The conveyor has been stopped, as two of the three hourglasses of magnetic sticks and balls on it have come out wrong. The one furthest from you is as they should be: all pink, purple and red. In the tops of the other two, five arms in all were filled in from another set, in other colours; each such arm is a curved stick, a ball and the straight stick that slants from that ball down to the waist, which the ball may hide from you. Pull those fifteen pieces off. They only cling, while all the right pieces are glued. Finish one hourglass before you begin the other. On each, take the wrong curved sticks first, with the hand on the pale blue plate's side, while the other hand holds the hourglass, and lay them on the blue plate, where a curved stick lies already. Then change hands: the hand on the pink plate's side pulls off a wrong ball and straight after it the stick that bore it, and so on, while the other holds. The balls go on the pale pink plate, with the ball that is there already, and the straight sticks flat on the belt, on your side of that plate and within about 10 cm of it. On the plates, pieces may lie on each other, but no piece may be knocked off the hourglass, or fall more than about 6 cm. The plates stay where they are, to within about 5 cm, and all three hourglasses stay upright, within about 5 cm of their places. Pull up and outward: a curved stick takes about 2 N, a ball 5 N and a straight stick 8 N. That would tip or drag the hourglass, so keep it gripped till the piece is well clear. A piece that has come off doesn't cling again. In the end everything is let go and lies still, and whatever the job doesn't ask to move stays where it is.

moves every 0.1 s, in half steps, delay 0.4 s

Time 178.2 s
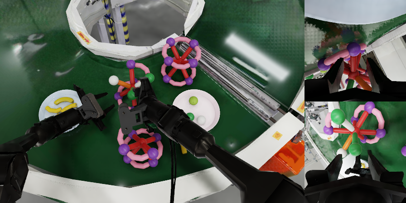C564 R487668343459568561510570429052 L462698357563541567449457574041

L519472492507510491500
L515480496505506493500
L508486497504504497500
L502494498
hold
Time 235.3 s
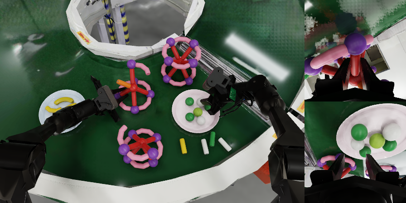C564 R548695357454583531443500418042 L476698365569535563452456576017

R486478498502498500500
R474456497504496503500
R451422488510492503500
R430394481516486504500
R407382474524480503494
R395384472530478504494
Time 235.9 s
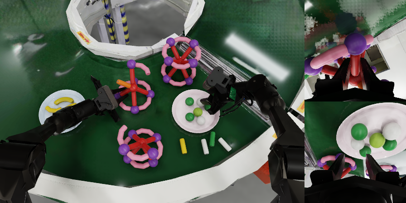C564 R548694357454583531443499418042 L476698365569535563452456576017

R382400478535476507500
R372410489537474507500
R362430510537476509500
R357444528537480511500
R357468544533486510500
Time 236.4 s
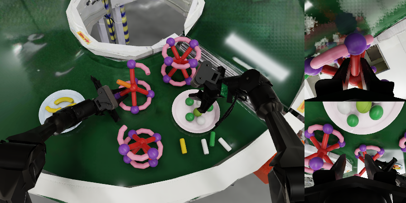C564 R531675352448578534454508412037 L476698365569535563452456576017

R358494554527490510500
R372518556519494509500
R386530552515498506500
R414528541511500506500
R439518534512502504500
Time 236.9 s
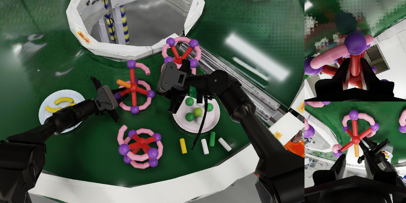C564 R502666352437569537472524407037 L476698365569535563452456576017

R468496526511504506500
R487478522511506506500
R495468522513506506500
R497466520513506506500
R497466520511506506500
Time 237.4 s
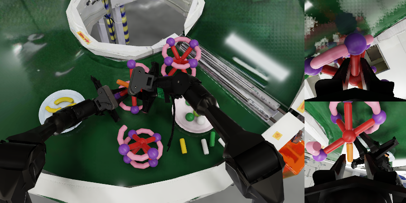C564 R482678357435568533478525406037 L476698365569535563452456576017

R498468518511506506500
R498472514510506503500
R499478508508504503500
R499482504
R500488500
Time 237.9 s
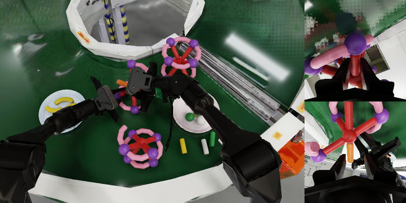C564 R481678358434567535477526406037 L476698365569535563452456576017

R500496498
hold
hold
hold
hold
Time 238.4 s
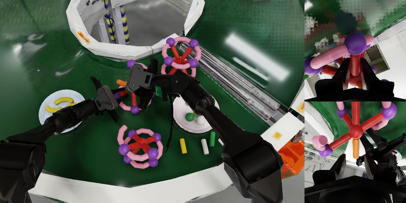C564 R481675360434564539474529408037 L476698365569535563452456576017

hold
hold
hold
hold
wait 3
R491506507
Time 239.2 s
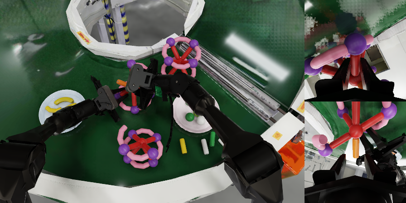C564 R481675360434564539474530408037 L476698365569535563452456576017

R485514510
R471524518
R462534525
R460536527
R462534525
R471524518
R480514514
R489506509500500500463
R497498510500500500463
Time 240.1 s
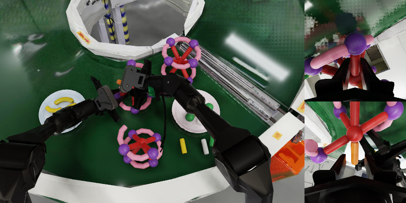C564 R475680363434564539475530408037 L476698365569535563452456576017

R497498504500500500478
R496500497498498500484
R496500497498498500484
R498500498498498500484
R494494497
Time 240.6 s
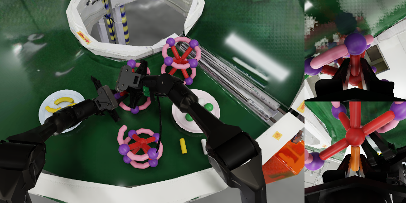C564 R473683365434564540474530408017 L476698365569535563452456576017

R490490497
R486480498
R480468497
R480450495504498503490
R480434495505498505490
R483422494505498507490
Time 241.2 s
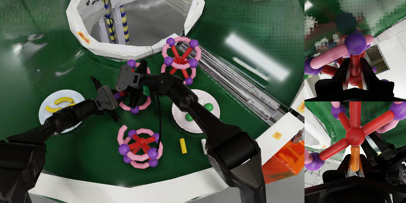C564 R472683365435565539474529408016 L476698365569535563452456576017

R485412494507498509490
R485418494509500509490 L502504498
R483424494509500511490 L500510500
R482426496511500511490 L498512500
R482428496511500511490 L498512500
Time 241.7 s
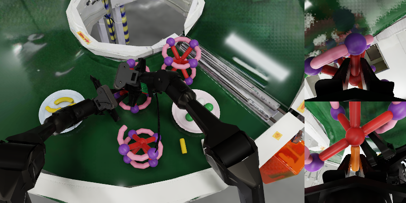C564 R472682365437569536476527407016 L476697365570534563452456576017

R482428496511500511490 L498512500
R482428496510500513490 L498510500
R482432496511500511490 L498510500
R482438496509500511490 L496512499
R490456501507502507490 L498510498
R511528511 L500494498
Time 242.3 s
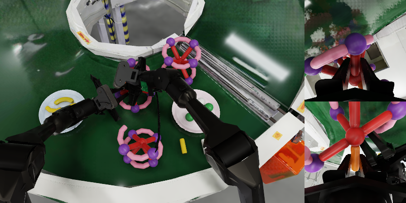C564 R473681365437569536476527407016 L477696365570533563452456576017

R523574521491506489490 L500494498
R522572519491504489490 L500494498
R518552515495502491490 L500496498
R511522508 L500496498
R504502503 L500496498
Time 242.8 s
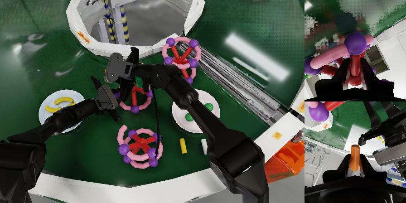C564 R466663362430559539475531408016 L476698366569535564452456576017

R500494500 L500496498
R498494498
R498494498
R498494498
R498496498
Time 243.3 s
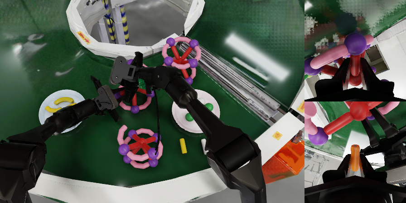C564 R469672364433564538475529408016 L476698366569535564452456576017

R498496498
R498496498
R498496500
R498496500
R528504488484510500490
R558510475466520498490
R601536455442536494490
R631560441425548490490
R647584423417558487490
R651596409413562485490
R649600395418564481490 L500498500500500498526
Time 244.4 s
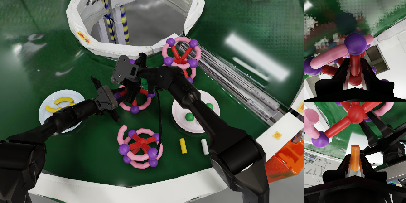C564 R474672362436567537469522407016 L476698365569535563452456576017

R646598384420564479490 L500498500500500498526
R642596373422564478490 L500498502500500500520
R639596365423562476490 L499498504
R630594358427560474490 L492496499
R622594353429556473490 L485492494
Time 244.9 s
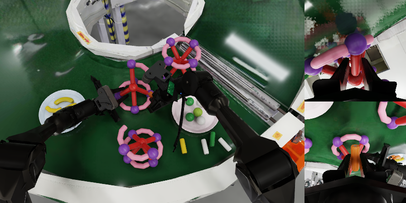C564 R504683346455587521433483428017 L477698365569535563452456576030

R603592364439544476490 L476488483
R585592378446534479490 L467486473
R559592403458518484490 L466484469
R538592424465508487490 L466484467
R525582447473500490490 L471488472
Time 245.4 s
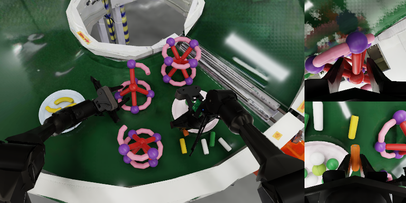C564 R529695323471596501408472474017 L476697364570535563453456576041

R516574454475498493490 L477492477
R514554457474496495514 L488498486
R514538457474496495510 L495502493
R509484489494498499508 L500504498
R503436521512502504500 L500506498
